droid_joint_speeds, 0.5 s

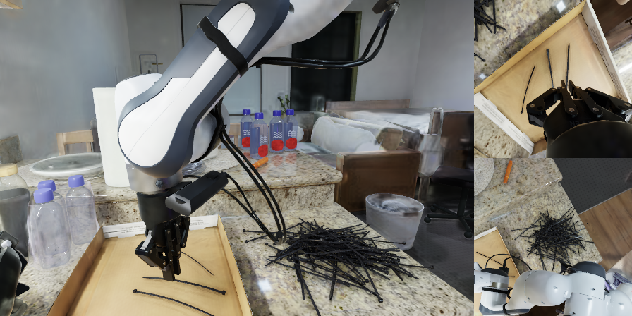R joints 20 17 16 -119 -10 133 1, 467 325 68, -3 -6 -100, -67 74 -2, 14. Camera 1 412 399, 87 -42 -25, -44 -90 -1

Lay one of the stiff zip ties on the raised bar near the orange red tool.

[-0.12, -0.21, -0.06, -0.27, 0.06, 0.10, -0.42, 0.84]
